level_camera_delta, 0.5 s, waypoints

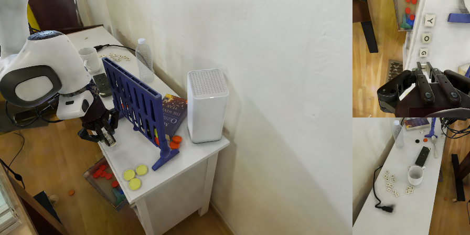R -226 526 451, 17 98 -3, 69 -10 71, 17. Camera 556, -2 69 72, 100 3 0

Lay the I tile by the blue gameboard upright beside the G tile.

R503507502500500503483
